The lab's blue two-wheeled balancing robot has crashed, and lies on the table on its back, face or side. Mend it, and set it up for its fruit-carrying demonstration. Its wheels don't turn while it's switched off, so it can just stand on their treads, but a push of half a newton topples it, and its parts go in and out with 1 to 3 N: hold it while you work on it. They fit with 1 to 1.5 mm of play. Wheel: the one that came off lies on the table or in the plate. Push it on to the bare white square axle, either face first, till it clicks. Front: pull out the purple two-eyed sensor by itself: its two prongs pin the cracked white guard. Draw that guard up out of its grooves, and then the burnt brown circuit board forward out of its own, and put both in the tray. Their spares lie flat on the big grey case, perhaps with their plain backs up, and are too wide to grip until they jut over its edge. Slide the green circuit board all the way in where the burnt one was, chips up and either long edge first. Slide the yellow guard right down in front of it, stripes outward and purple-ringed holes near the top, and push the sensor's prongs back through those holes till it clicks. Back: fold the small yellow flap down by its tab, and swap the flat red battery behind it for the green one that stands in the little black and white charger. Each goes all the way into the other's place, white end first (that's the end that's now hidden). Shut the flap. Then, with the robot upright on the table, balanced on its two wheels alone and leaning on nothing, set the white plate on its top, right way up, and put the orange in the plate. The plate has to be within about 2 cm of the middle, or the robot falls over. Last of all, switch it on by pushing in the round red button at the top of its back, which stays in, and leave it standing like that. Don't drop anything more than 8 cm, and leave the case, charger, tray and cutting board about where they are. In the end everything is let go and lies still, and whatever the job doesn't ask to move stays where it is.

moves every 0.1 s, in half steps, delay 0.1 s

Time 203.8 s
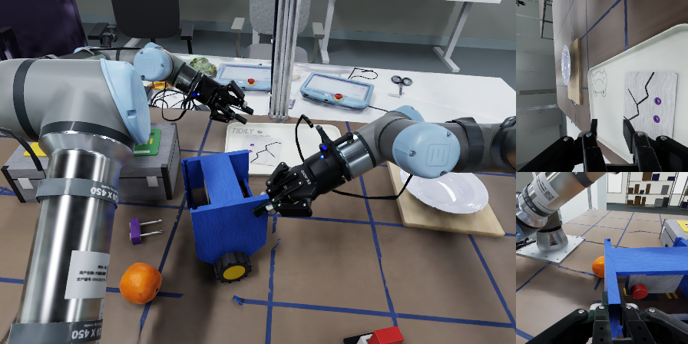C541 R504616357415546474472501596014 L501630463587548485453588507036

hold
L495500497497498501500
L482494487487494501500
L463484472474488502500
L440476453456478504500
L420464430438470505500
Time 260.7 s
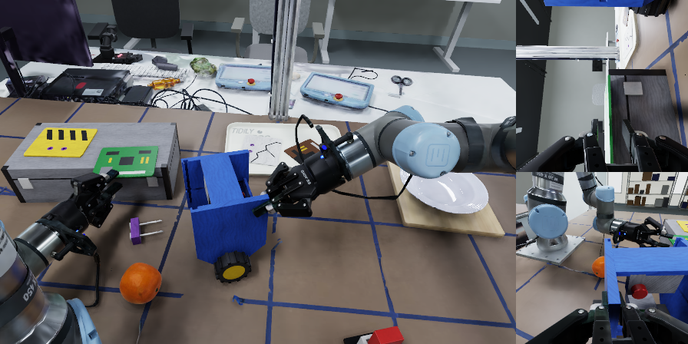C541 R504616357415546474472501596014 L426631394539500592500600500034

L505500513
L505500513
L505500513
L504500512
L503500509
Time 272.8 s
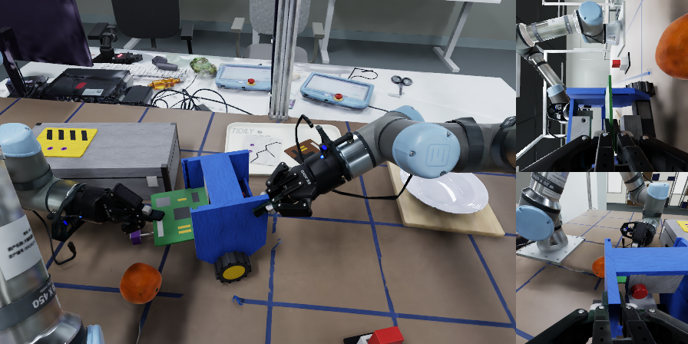C541 R504616357415546474472501596014 L460628362598499478500600500005

L536500511
L530500509
L535500510
L536500511
L530500509
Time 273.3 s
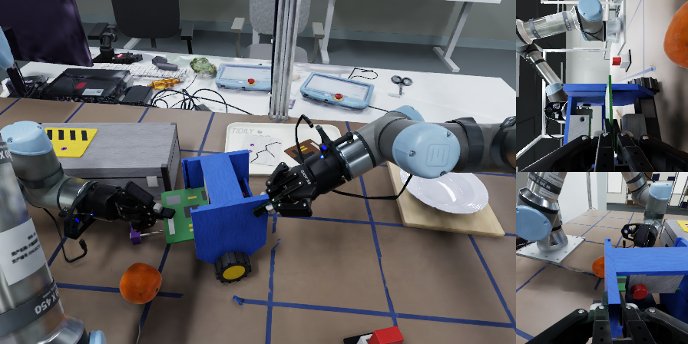C541 R504616357415546474472501596014 L465628364598500478500600500005

L532500510
L532500510
L530500509
L530500509
L529500508
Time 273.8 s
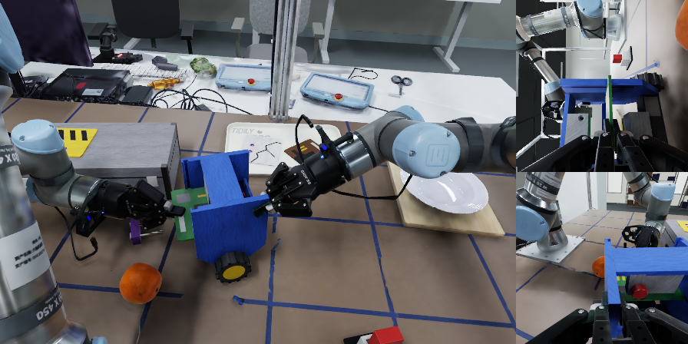C541 R504616357415546474472501596014 L470628365598500478500600500005

L528500509
L526500508
L524500507
L523502506
L520502506
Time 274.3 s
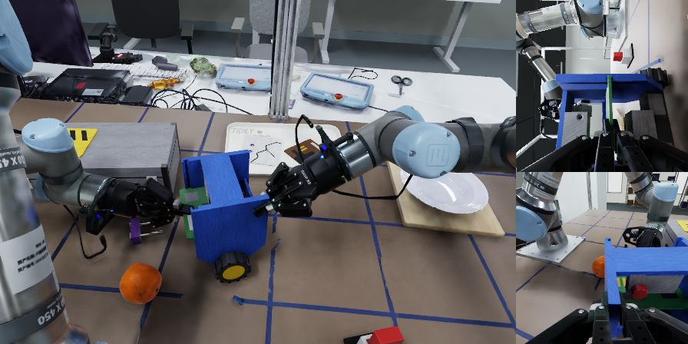C541 R504616357415546474472501596014 L474628366598500478500600500005

L518502505
L517502504
L514500505
L512500504
L510500502
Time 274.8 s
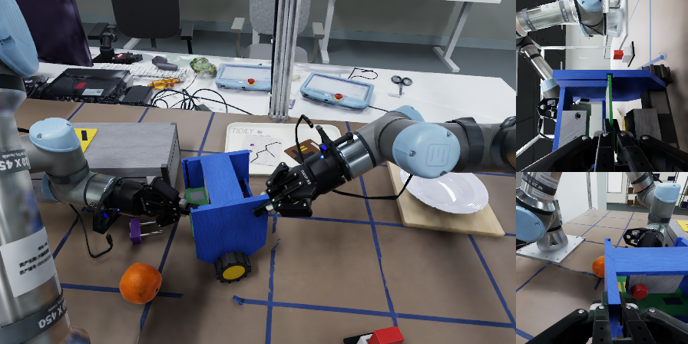C541 R504616357415546474472501596014 L476628367598500478500600500005

L510500502
L509500501
L509500501
L509500501
L508502503
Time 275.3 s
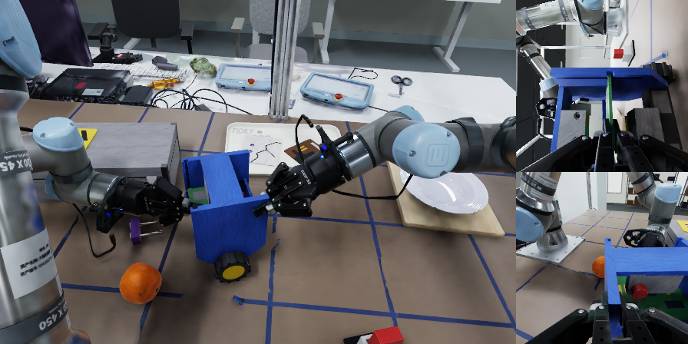C541 R504616357415546475472501596014 L478628368598500478500600500005

L508502503
L508502503
L508500503
L508500503
L508500503
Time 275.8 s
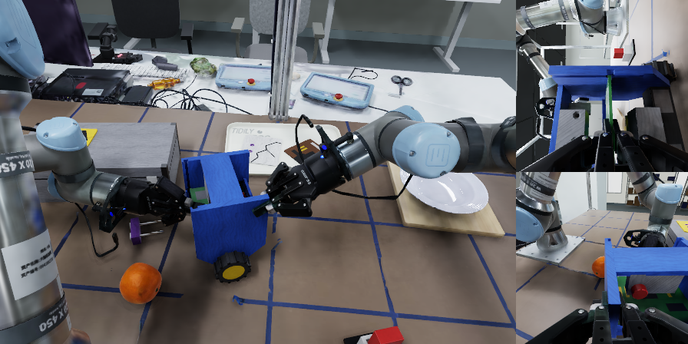C541 R504616357415546475472501596014 L479628368598500478500600500005

L508500503
L506500502
L504500501
hold
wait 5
L503500499500500500521
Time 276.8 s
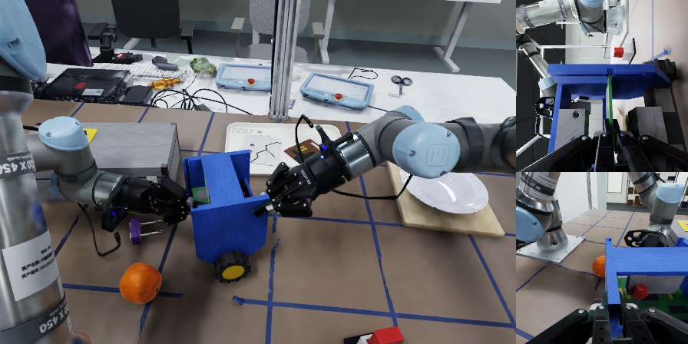C541 R504616357415546474471501596014 L480628369598500478500600500005

L503500499500500500521
L503500499500500500521
L503500499500500500521
L500500500500500500508
hold
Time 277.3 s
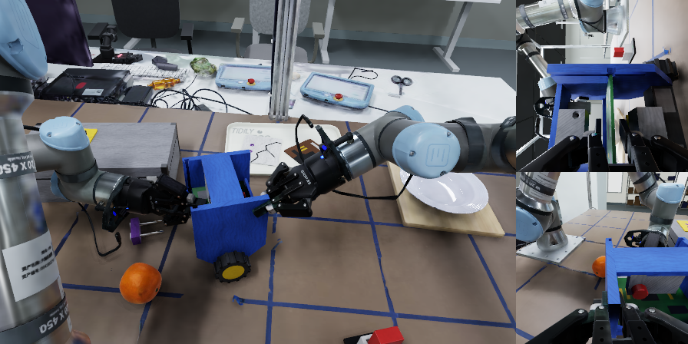C541 R504616357415546474471501596014 L480628369598500478500600500026

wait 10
L477500506
L431500515
L406502520
L416502519
L439502514
L465502508
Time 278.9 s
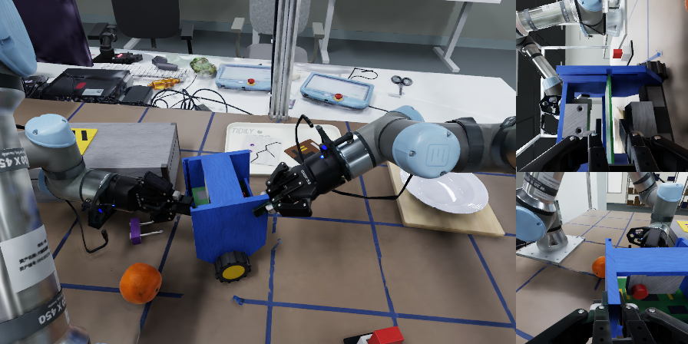C541 R504616357415546474472501596014 L472628370598500478500600500026

L482502505
L491502503
L496500502
hold
hold
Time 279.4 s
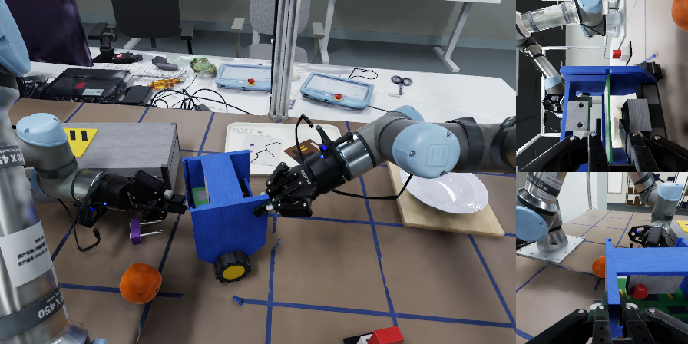C541 R504616357415546474472501596014 L468628371598500478500600500026

hold
L498500499503502502500
L483496500510506510500
L460494501518510523500
L429490507529516539500
L394488516537516560500
L360486529543514579500
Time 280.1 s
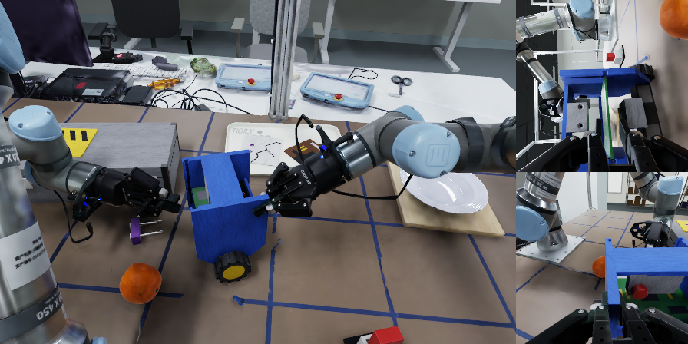C541 R504616357415546474472501596014 L464628371596509475493600506026

L326478547546508598500
L298466567548498609500
L278446582548484616500
L269426590548474616500
L319434571537474587500
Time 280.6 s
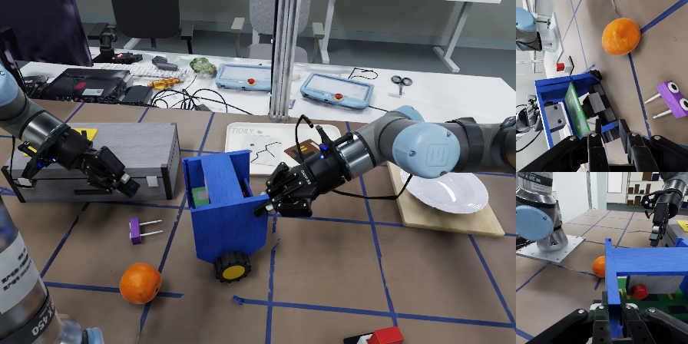C541 R504616357415546474472501596014 L439624378579558479448580529026

L332422566536470578500
L355420555530470565500
L384430544525474552500
L419448529517482536500
L450466516511488522500
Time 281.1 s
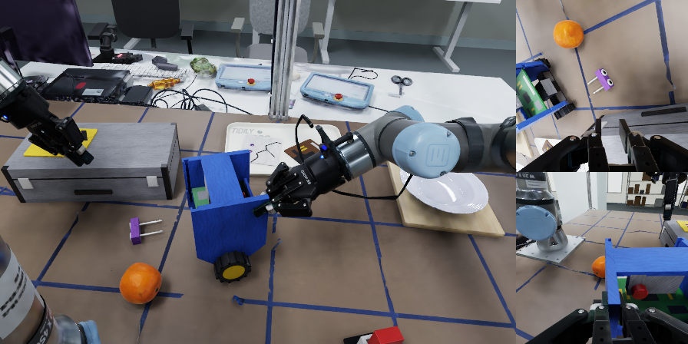C541 R504616357415546474472501596014 L414614388550586502417547530026

L474480509506494512500
L487488505503498507500
L493492503
L497496501
L500496500
